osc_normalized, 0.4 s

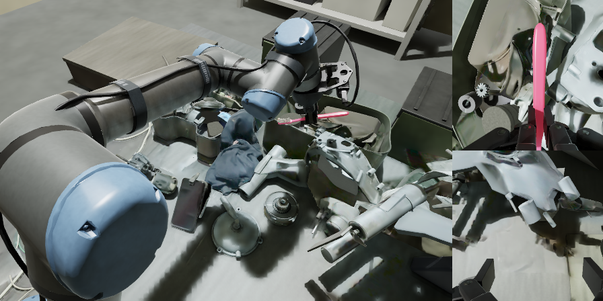R 379 -386 412, 47 2 -88, 4 -100 0, 88. L 759 164 277, 43 -15 -89, -80 -53 -29, 10. Camera 136 0 822, 52 39 -76, 60 -80 1

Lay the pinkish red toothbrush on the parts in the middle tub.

[0.000, 0.000, 0.000, 0.000, 0.000, 0.000, -1.00, 0.621, -0.155, -0.226, 0.078, -0.075, -0.390, 1.00]
